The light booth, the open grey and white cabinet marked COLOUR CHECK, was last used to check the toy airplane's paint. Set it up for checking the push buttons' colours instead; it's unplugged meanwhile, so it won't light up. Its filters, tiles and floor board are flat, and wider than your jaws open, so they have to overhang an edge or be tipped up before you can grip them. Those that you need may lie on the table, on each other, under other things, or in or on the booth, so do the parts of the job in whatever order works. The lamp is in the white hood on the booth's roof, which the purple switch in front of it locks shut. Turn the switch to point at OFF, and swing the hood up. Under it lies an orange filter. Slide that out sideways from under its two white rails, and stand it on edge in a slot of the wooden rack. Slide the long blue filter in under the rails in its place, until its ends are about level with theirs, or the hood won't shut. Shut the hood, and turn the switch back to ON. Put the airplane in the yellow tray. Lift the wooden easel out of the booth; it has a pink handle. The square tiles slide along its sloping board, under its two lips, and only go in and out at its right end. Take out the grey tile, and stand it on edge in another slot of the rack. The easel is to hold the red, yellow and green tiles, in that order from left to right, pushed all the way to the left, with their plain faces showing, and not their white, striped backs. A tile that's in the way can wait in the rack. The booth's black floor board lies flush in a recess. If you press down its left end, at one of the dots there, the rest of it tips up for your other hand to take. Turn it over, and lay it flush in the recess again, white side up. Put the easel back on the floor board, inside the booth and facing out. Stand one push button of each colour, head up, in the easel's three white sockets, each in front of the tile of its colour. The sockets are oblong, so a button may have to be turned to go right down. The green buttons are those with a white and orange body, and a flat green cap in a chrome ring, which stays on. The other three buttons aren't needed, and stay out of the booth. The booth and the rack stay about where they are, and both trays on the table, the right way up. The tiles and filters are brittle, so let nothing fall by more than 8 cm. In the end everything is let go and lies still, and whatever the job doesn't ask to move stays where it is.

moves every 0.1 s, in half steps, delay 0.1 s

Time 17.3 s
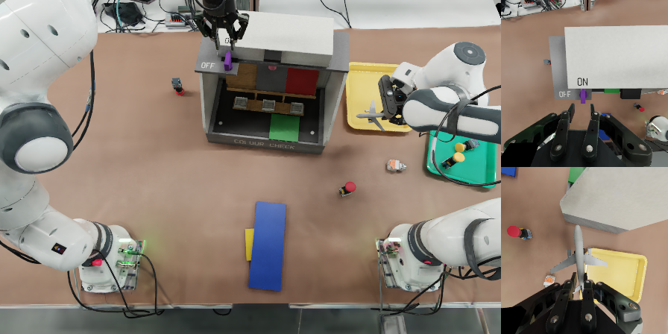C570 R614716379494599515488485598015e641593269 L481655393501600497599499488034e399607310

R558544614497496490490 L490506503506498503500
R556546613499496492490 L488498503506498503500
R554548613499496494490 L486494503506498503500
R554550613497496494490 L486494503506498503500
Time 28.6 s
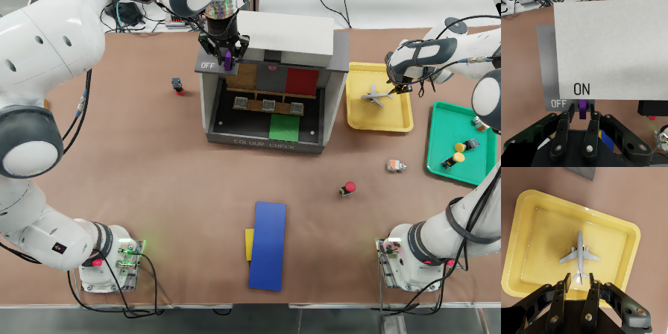C570 R639746428495599513479486597040e631611325 L479669393499600500599501489034e396605307

R499502488 L506500497
R499502490 L508500497
R499502492 L506500497
R498500496 L506500499
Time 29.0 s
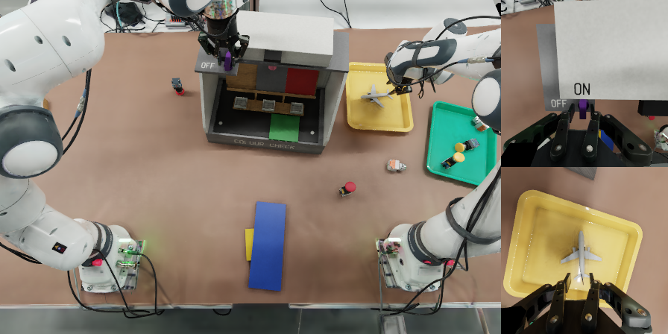C570 R639747426496599512480487597040e630611325 L480669393500600500599500489034e396605307

hold
hold
R502500504
hold
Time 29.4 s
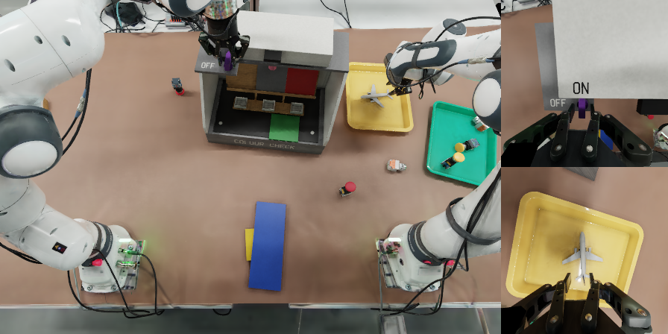C570 R639746426496599513480487597040e630610324 L480669392500600499599500489034e396605307

hold
hold
hold
L502502502502500500466
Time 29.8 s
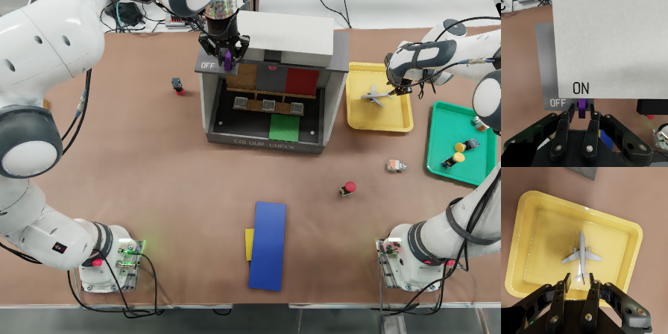C570 R639746426497599513480487597040e630610324 L480669392500600499599500489034e396605307

L502502502502500500466
L502502502500500500466
L500502500500500500481
L504502500500500500485
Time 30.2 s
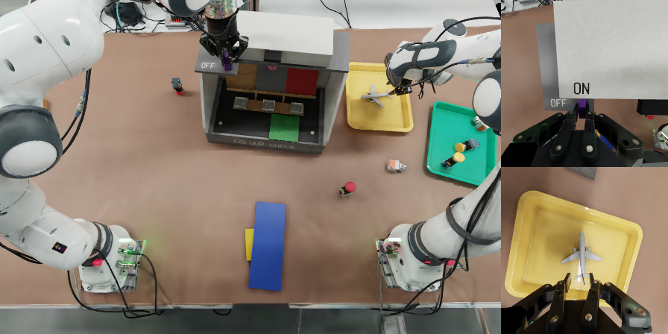C570 R639746426497599513480487597040e630610325 L480669393500600500599500489014e396605307

L504502500500500500485
L504502500500500500485
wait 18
L504502500500486500490
L504502500500472500490
L504502500500448500490
L502502500500432500490
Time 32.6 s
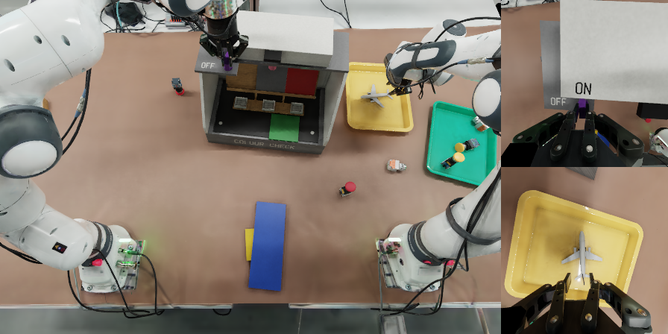C570 R639746426497599513480487597040e630610325 L480669393500600499600500506014e396605307

L502502500502414500490
L502502500502404500490
L502502500502396498490
L500502500502394498490
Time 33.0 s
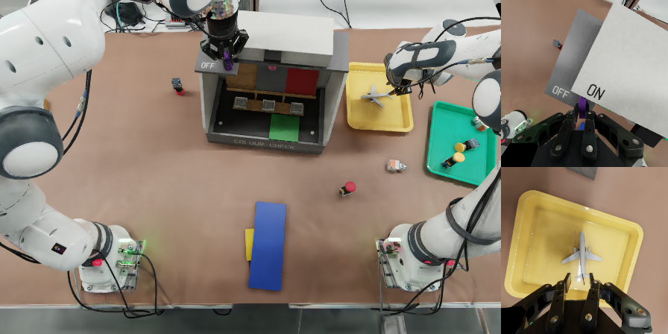C570 R639746426497599513480487597040e630610325 L480669393499600499588501548014e397605307

L500502500502394498490
L500502498502396498490
L500502498502406496490
L498502498502414496490
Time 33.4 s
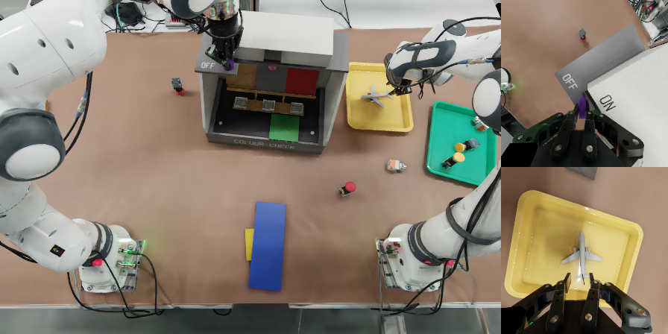C570 R639746426497599513480487597040e630610325 L480669393499600500545501589014e398605306

L498502498502428496490
L498502496502438496490
L498502496502452496490
L498502496502462496490
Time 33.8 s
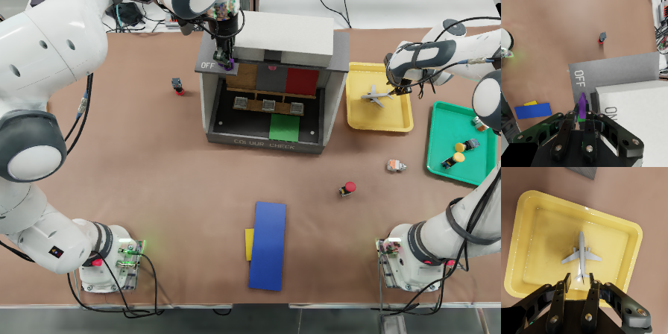C570 R639746427497599513480486597040e630610325 L480669393499600500516501599014e398605306

L498502496500476496490
L498502496500488496490
L498502496500492496490
L498502496500494496490
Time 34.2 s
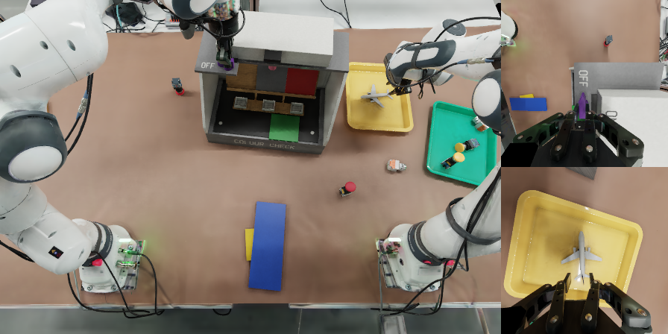C570 R639746427497599513480487597040e630610325 L480669393499600500511500599014e398605306

L498502496500494496490
L498502496500494496490
L498502496500494496490
L498502496500494496490
L498502496500494496490
L498502496500494496490
L498502496500494496490
L498502496500494496490
L498502496500494496490
L498502496500494496514
L498502496500494496513
L498502496500494496513
L492502495500494498506
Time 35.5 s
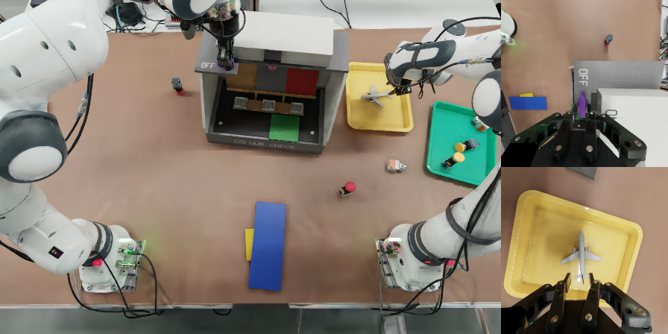C570 R639746427497599513480487597040e630610325 L483670393501600500509500600028e398605305

L482496496
L478492496
L478492496
L482492496
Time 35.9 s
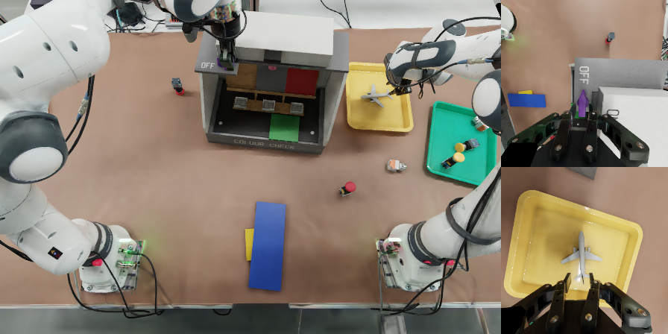C570 R639746427497599513480487597040e630610325 L481670393501600500507500600028e398604305

L488492495
L497494494
L500496496
R504480476496508500500
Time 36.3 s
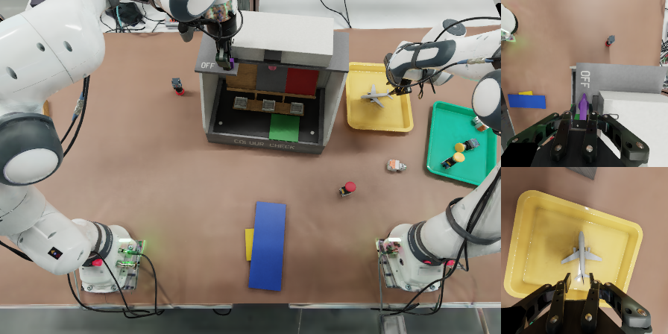C570 R639746427497599513480487597040e630610324 L480669393501600500506500600028e397603304

R506460456492518501500
R508442434488524501500 L504476500
R509424417486528501500 L504450500
R507416402486528501500 L506426499502508504500
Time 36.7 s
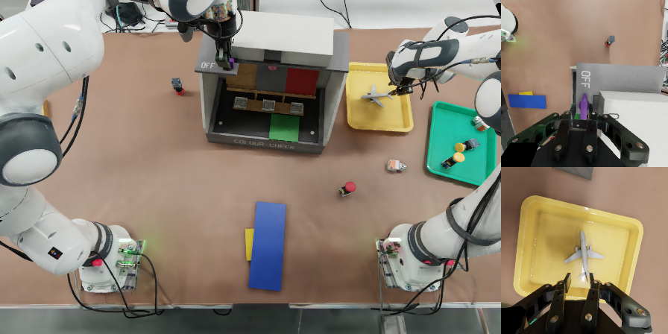C570 R641743423497600508490491599040e631608321 L480668392501600500507500600028e397603304

R502416392486528501500 L510410497505512507500
R498422387484530501505 L518418496513524511507
R496430383484530501505 L524436498518534518507
R494438383484530501506 L526454500522540522511
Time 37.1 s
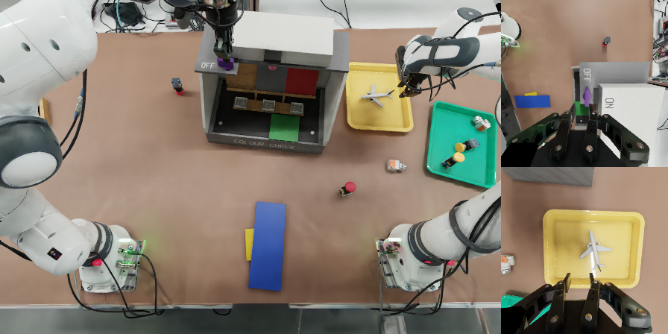C570 R642732411499600500505500600044e633601311 L482656390499600504517496599034e398603302

R494444383484530499500 L526466502524542524505
R493450381484530499500 L524474506524540522508
R491454381484530497500 L519480510522536520500
R487458378484530497500 L519482510522536520508
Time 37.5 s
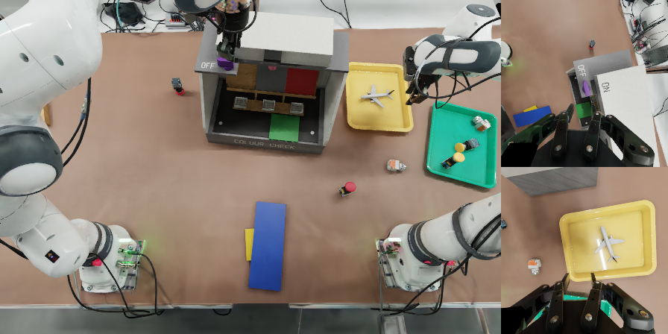C570 R642724396500600490523510597046e635596299 L487651386492598516540488591043e401603300

R485460378484530495500 L521480512524540522505
R481464378484530495505 L525480510528542523509
R477468377485530493506 L530482507528544523505
R473472379483532492507 L528486504528544521509
